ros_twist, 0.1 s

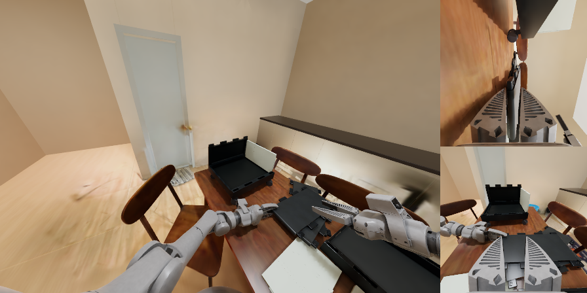R 393 -417 220, 79 36 -50, 41 -91 0, 61. L 510 -299 49, 33 -93 -15, 5 -14 99, 38. Base. Camera 39 24 669, 90 -1 -44, -1 -100 2

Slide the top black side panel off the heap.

right_twist: {linear: {x: 0.000, y: 0.000, z: 0.000}, angular: {x: 0.00, y: 0.00, z: 0.00}}
right_gripper: {position: 0.061}
left_twist: {linear: {x: 0.007, y: -0.012, z: 0.004}, angular: {x: -0.16, y: -0.01, z: 0.01}}
left_gripper: {position: 0.030}
cmd_vel: {linear: {x: 0.000, y: 0.000}, angular: {z: 0.00}}
